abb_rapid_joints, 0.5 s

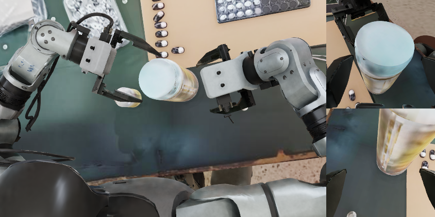R joints -18 -75 14 -12 37 -6 75, 195 -134 110, -8 79 -60, 99 13 5, 82. L joints -88 49 -65 7 -58 14 -74, 224 -36 180, -47 -76 -45, -86 52 3, 82. Camera 131 -218 767, 5 26 -96, -14 -95 -27
T_ROB_R: MoveAbsJ [-18.5,-75.5,13.9,-11.6,36.8,-5.8,74.6], vmax, fine, tool0;
T_ROB_R: g_MoveTo 81.8;
T_ROB_L: MoveAbsJ [-88.3,48.9,-65.4,6.7,-57.7,14.5,-74.3], vmax, fine, tool0;
T_ROB_L: g_MoveTo 81.5;

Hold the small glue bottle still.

T_ROB_R: MoveAbsJ [-18.1,-81.0,14.6,-15.9,31.4,-5.7,72.8], vmax, fine, tool0;
T_ROB_R: g_MoveTo 41.8;
T_ROB_L: MoveAbsJ [-82.8,56.9,-62.2,0.4,-60.9,12.1,-70.3], vmax, fine, tool0;
T_ROB_L: g_MoveTo 81.8;
